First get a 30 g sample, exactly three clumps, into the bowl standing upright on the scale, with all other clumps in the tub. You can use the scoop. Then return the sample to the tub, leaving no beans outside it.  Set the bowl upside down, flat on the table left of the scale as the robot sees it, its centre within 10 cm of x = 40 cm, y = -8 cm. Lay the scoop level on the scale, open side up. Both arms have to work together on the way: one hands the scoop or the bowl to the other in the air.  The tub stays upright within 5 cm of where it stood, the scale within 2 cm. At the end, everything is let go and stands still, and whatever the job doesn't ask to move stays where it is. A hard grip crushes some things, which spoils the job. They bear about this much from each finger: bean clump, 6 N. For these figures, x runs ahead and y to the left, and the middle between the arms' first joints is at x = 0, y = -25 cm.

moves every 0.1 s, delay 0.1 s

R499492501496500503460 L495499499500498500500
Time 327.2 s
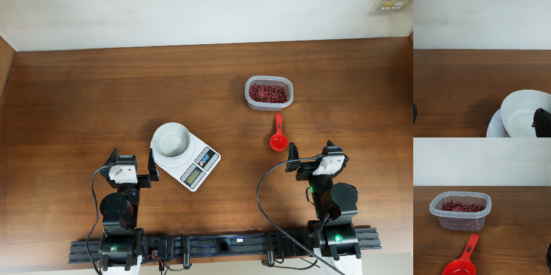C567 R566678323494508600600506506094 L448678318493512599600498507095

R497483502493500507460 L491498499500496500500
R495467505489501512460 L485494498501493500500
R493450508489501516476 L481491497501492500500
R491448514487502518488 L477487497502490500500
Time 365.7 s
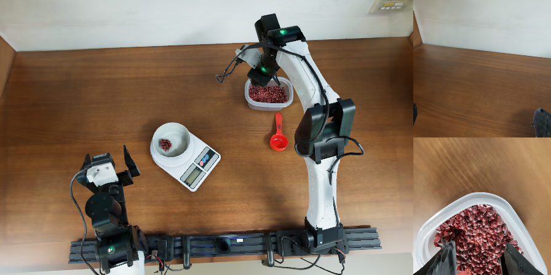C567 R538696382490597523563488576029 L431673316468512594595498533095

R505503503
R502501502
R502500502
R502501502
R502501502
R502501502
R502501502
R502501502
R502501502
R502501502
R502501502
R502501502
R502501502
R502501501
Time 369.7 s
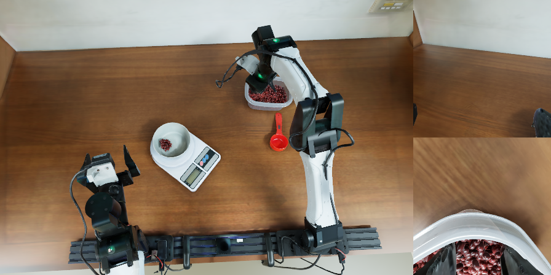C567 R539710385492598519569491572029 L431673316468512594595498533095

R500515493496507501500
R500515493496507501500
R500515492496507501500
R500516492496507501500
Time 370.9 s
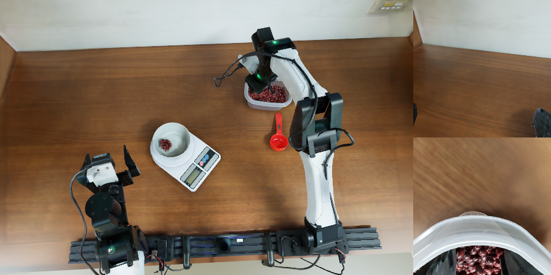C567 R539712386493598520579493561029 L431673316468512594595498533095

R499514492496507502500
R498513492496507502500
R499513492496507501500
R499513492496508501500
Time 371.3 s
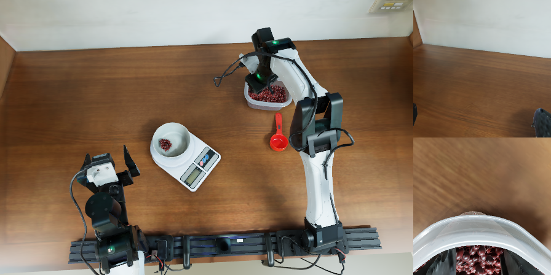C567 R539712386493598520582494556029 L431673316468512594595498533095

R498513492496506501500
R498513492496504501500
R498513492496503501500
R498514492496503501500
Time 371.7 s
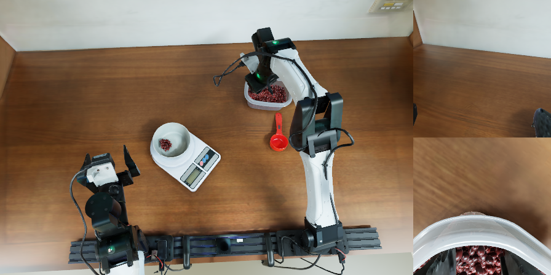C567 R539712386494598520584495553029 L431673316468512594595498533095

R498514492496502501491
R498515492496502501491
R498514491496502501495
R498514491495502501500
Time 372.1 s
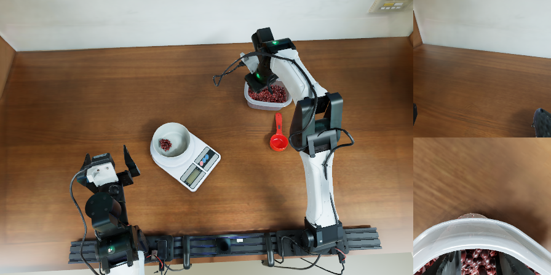C567 R539713386493598521585495553022 L431673316468512594595498533095

R498513491496502500500
R498512492496502500500
R498512492496501500500
R498513492496501501500
R498513492496501501500
R498513492496501501500
R500500500500500500500
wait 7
R500490500
R500480500501500500500
R499469499503502501500
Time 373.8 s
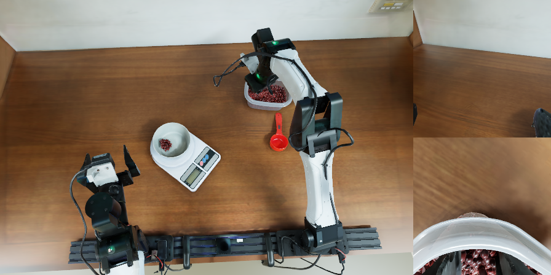C567 R539713386494598520585495552022 L431673316468512594595498533095

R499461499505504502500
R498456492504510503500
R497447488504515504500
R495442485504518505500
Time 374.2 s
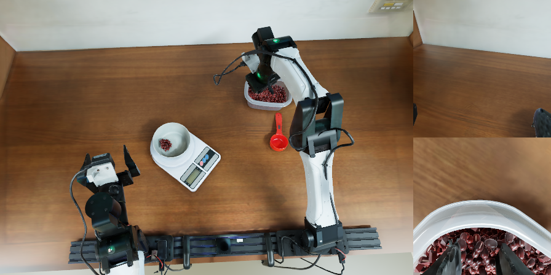C567 R540710384494598517588497548022 L431673316468512594595498533095

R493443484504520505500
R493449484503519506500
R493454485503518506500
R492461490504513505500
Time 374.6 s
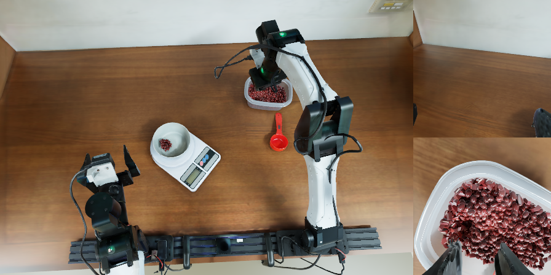C567 R541700379495599516595500530021 L431673316468512594595498533095

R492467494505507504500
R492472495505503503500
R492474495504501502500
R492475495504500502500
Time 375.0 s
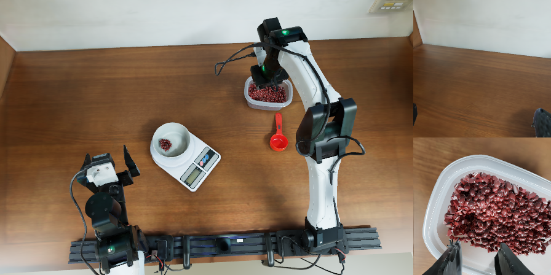C567 R541697379495598517598501522021 L431673316468512594595498533095

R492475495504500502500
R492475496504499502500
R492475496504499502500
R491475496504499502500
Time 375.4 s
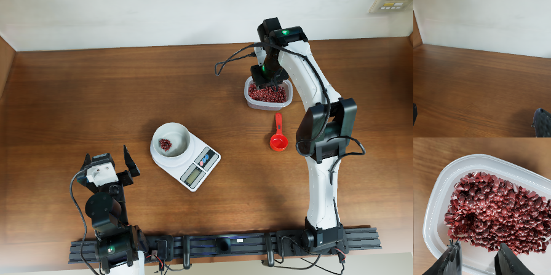C567 R541697378495599517598501521021 L431673316468512594595498533095

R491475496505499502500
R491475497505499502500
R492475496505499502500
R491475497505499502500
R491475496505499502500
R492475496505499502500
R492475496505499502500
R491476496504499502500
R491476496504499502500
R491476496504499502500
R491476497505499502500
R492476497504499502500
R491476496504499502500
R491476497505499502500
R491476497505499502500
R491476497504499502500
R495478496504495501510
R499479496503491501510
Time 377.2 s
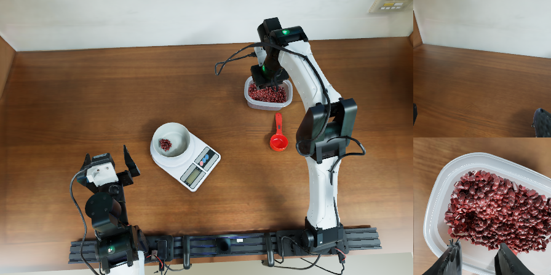C567 R541697378495599517598501521023 L431673316468512594595498533095

R506481495502484500506
R511483494501479499500
R515485494500476499500
R518487494500475499500
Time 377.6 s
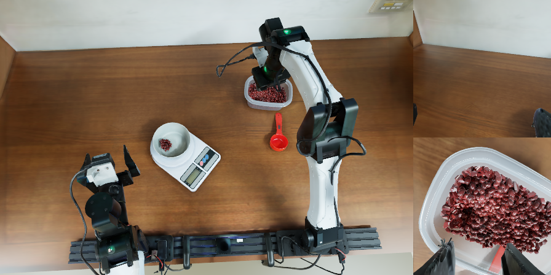C567 R543697377495599514594500534031 L431673316468512594595498533095

R518488495500474498500
R516490494499474498500
R510490494500479499500
R508491497500481499500
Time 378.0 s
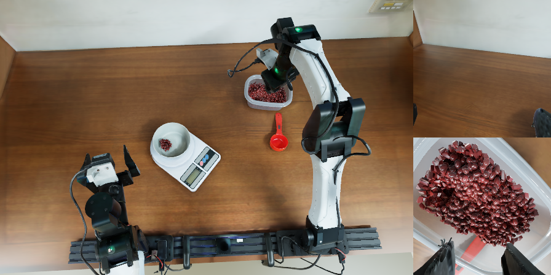C567 R550697375495599510585499553031 L431673316468512594595498533095

R507492497500483499500
R507492497500485499500
R507494497500487499500
R507495497500488499500
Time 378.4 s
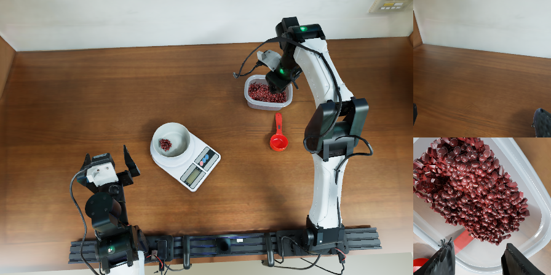C567 R553697375495599509576497565031 L431673316468512594595498533095

R507496496499488498500
R508497495498488498500
R506497496499490498500
R504496498499493499500
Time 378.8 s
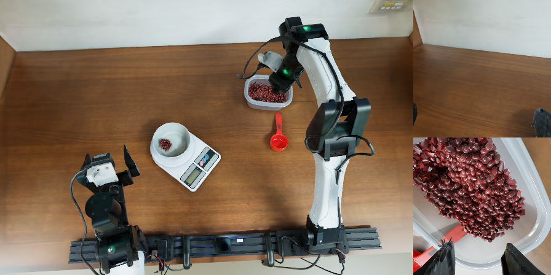C567 R555697375495600508569497572031 L431673316468512594595498533095

R502496497499496499500
R502496498
R502496498
R502496497
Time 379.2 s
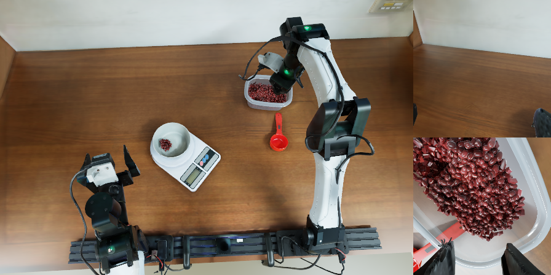C567 R556698374495600508566497575031 L431673316468512594595498533095

R501496497
R501496497
R501496497
R501496497
R501496497
R501496498
R501496499
R501496500
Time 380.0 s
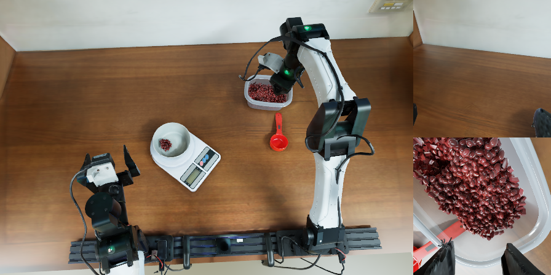C567 R556698374495600507566498575031 L431673316468512594595498533095

R501496500
R501496500
R501496500
R500496500
R500496500
R500496500
R500496500
R500496500
R500496500
R500496500
R500496501
R500496501
R500496501
R500496501
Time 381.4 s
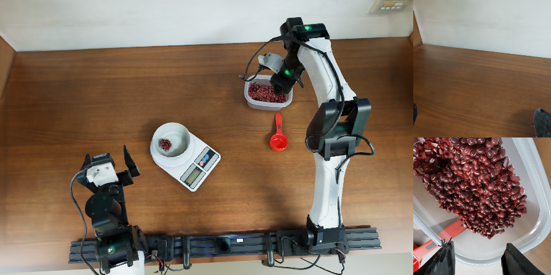C567 R556697374496600506565498576031 L431673316468512594595498533095

R500496501
R501504499499500500500
R502511498497501500500
R503515497496501500500
R502521497495501500500
R502525496494500499500
R501528496493500499500
R501527496494500500500
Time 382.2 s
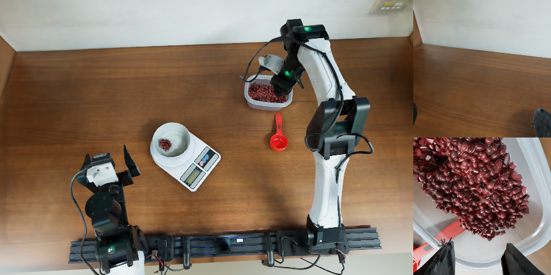C567 R557700373496600504566500575031 L431673316468512594595498533095

R500526496495500500500
R500525496497500500500
R500526495496500500500
R501522494496502500500
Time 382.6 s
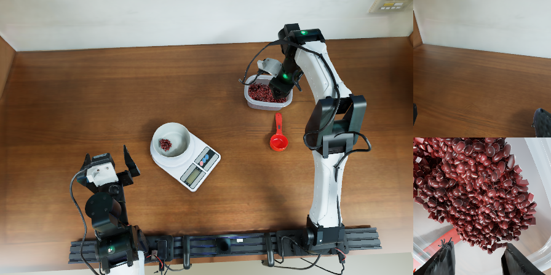C567 R557705374496600503566501575031 L431673316468512594595498533095

R500516496497503500500
R501517495497505500500
R501517495497506500500
R501517494496507500500
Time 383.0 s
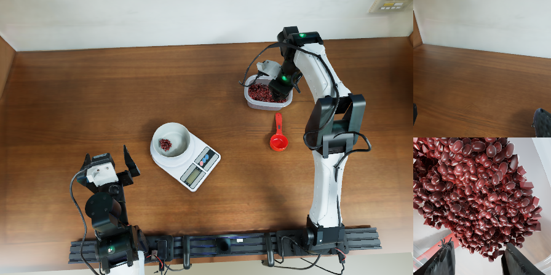C567 R557707374496600502567501575031 L431673316468512594594498533095

R500515495497507500500
R500516496497508500500
R500517495497508500500
R500517495497508500500
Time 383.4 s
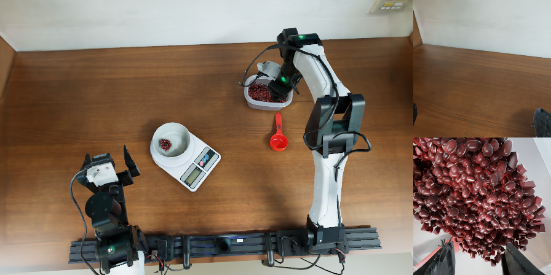C567 R557708374496600503570501571031 L431673316468512594595498533095

R500518494496508500500
R500517495497507500500
R500517495497507500500
R500518494496507500500
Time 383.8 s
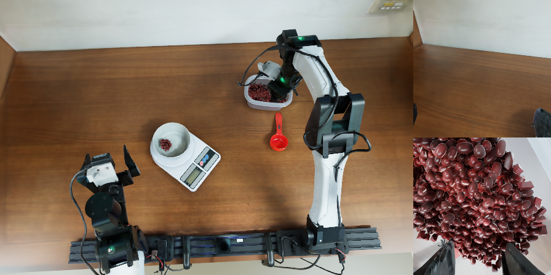C567 R557710374496600503574501567031 L431673316468512594595498533095

R500517494496508500500
R500518495497508500500
R500520494496508500500
R500519493496508500500
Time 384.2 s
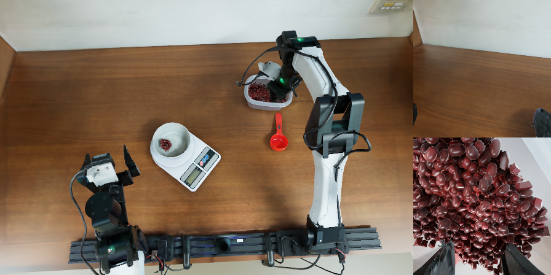C567 R557711374496600504578501563031 L431673316468512594595498533095

R500519493496508500500
R500519493496507500500
R500518492495507500500
R500518492495507500496
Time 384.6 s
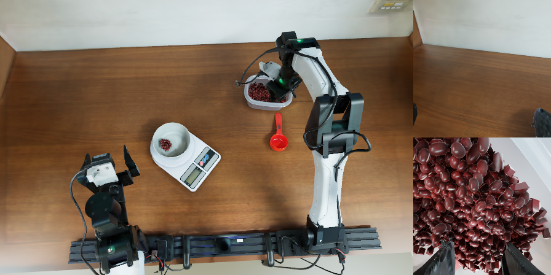C567 R557712375496600504581501559031 L431673316468512594595498533095

R500518492495508500500
R500518492495508500500
R500518492495508500500
R500518492495508500500
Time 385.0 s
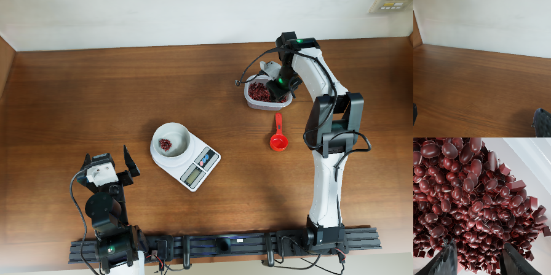C567 R556712375496600504584501554028 L431673316468512594594498533095

R500518492495508500500
R500518492496506500500
R500519492496504500500
R500518492496503500500
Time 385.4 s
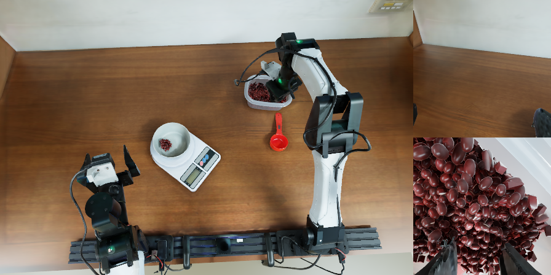C567 R556713375496600504586501550028 L431673316468512594594498533095

R500516493496503500500
R500516492496502500493
R500517492496502500493
R501517492496502500500
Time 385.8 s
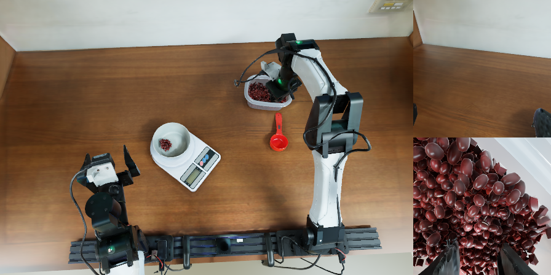C567 R556714375496600504587501550022 L431673316468512594594498533095

R500515493496502500500
R500514492496502500500
R500514492496502500500
R500514492496502500500
R500515492496502500500
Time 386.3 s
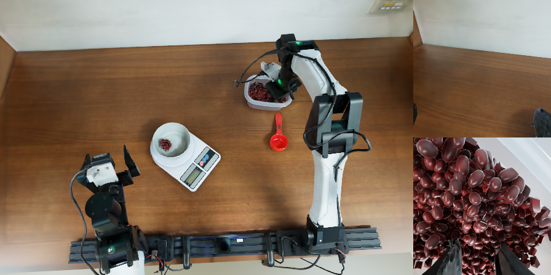C567 R556714375496600504587501550022 L431673316468512594594498533095

R500515492496502500500
R500514491495502500500
R500500500500500500500
hold
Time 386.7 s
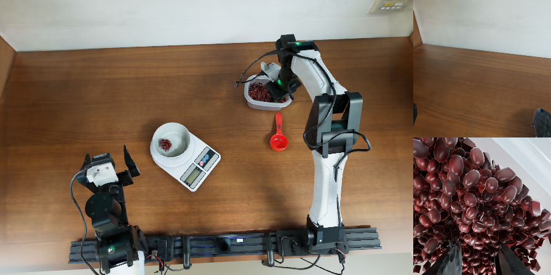C567 R556715375496600505587501549022 L431673316468512594594498533095

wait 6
R500501500500501500505
R500500500500501500505
R500500499500501500496
R500500500500500500494
hold
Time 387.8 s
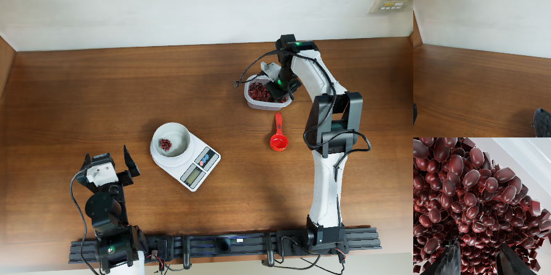C567 R556715375496600505587501549021 L431673316468512594594498533095

hold
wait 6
R500501500500500500505
R500501499500500500505
R500500500500500500496
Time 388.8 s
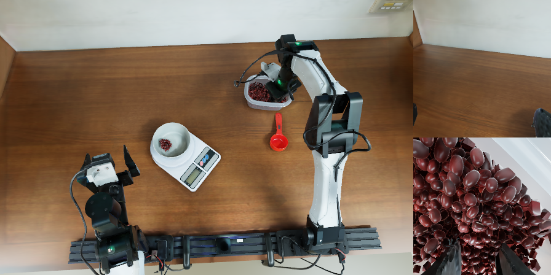C567 R556715375496600505587501549025 L431673316468512594594498533095

R500501499500500500494
hold
hold
hold
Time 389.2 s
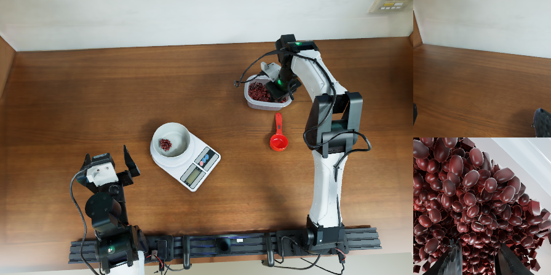C567 R556715375496600505587501549021 L431673316468512594594498533095

hold
hold
hold
hold
hold
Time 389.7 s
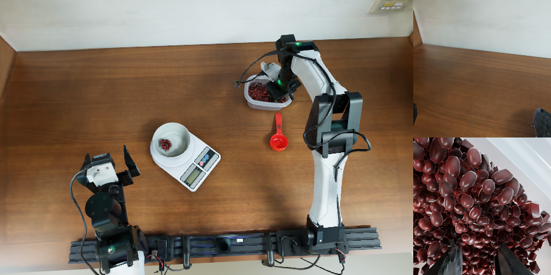C567 R556715376496600505587501549021 L431673316468512594594498533095

hold
hold
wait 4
R500491500
R500482500
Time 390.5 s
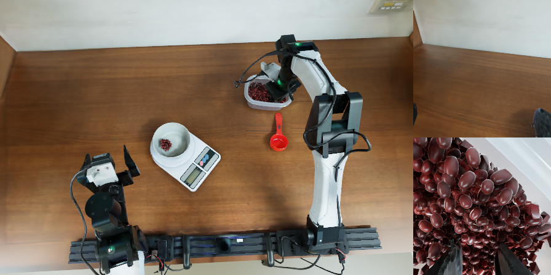C567 R556715376496600505587501549021 L431673316468512594594498533095

R498470500500501500500
R495461506502503500500
R487456512507509501500
R479458516511514501500
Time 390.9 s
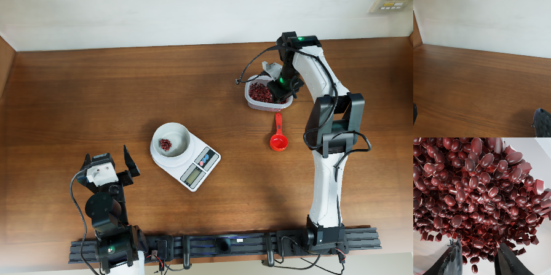C567 R557708372497600499588503547021 L431673316468512594594498533095

R473460511512518502500
R465454510514520503500
R465450509515520504500
R469453508514519504500
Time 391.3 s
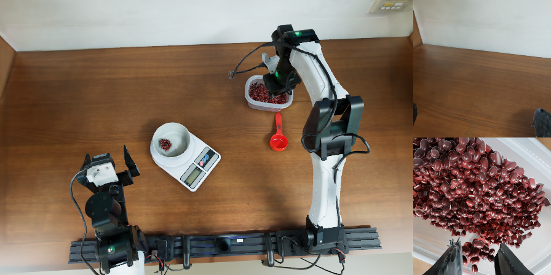C567 R549700373497600506595501530021 L431673316468512594594498533095

R479466508511514503500
R486477508508508502500
R491482509507504502500
R492482509507502501500
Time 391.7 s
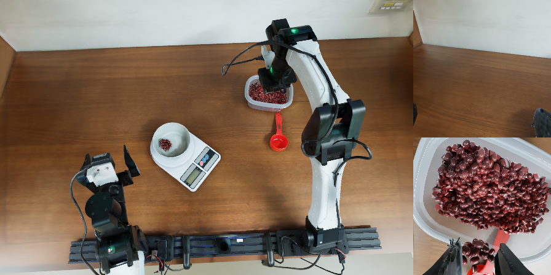C567 R546696373496599510598502519021 L431673316468512594594498533095

R492482509507501501500
R492482509507500501500
R492482509507499501500
R492482509507499501500
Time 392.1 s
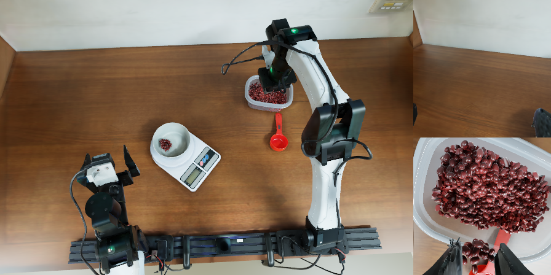C567 R546696373496599510599502517021 L431673316468512594594498533095

R492482509507499501500
R492482509507499501500
R492482509507499501500
R492482509507499501500
R493483509507499501500
R494486506505499501500
R497491504503500500500
R499494503
